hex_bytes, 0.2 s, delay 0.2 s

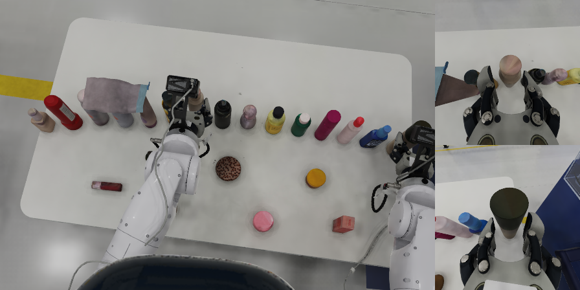R 470 959 317, 24 40 88, 96 0 -27, 58. L -55 924 404, 14 50 85, 99 0 -16, 55. Camera 1067, 0 95 30, 100 0 0

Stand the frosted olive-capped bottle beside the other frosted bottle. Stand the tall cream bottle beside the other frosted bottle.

81280680B806802811D8B8127FB80B804804807DDC
